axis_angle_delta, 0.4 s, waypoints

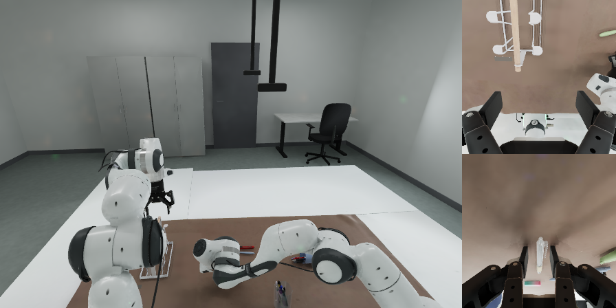R 468 95 11, 35 -45 -82, 78 62 0, 33. L 513 436 337, -15 -3 -99, 5 -100 3, 88. Camera -411 180 976, 93 -7 -36, -7 -100 0

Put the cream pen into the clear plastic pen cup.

right position: -0.2 -0.2 1.5; rotation: 0.29 0.96 0.01 1.0; gripper: 0.0
left gripper: 8.8
